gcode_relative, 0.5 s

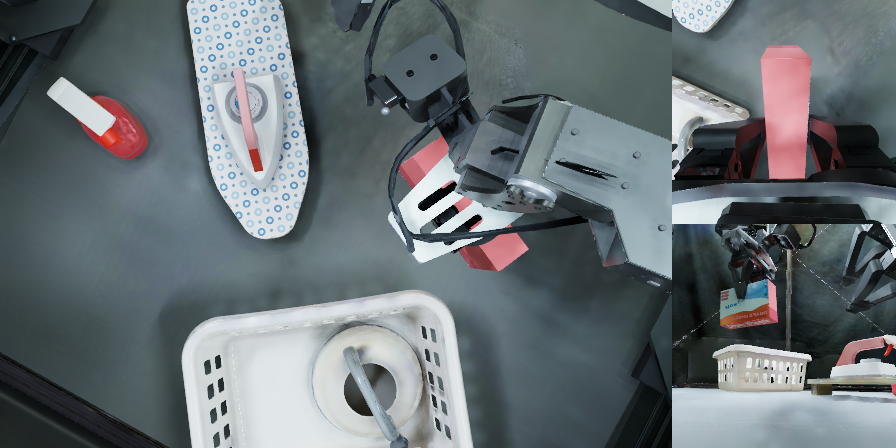R -71 -79 150, 85 41 -34, -40 7 -91, 48. L 46 96 198, 1 0 -100, -90 44 -1, 29. Camera 149 23 759, -6 -3 -100, -48 88 0

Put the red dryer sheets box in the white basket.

T1 G91 G1 X0.0 Y0.0 Z0.0 A0.0 B0.0 C0.0 S48.3
T2 G91 G1 X49.5 Y-11.3 Z7.5 A0.2 B0.2 C-6.1 S25.4
